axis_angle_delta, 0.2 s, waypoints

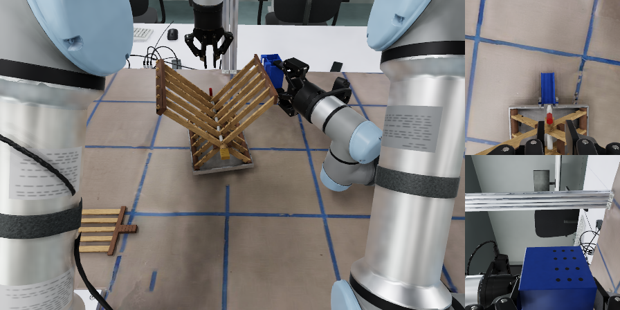R 590 -126 236, 86 52 0, 0 0 -100, 67. L 697 53 208, 6 1 -100, 18 -98 0, 24. Camera -88 -10 630, 70 -1 -72, 0 -100 1

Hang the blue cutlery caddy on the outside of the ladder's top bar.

right position: -0.1 0.2 -0.3; rotation: 0.09 0.99 0.08 0.4; gripper: 2.6
left gripper: 2.4
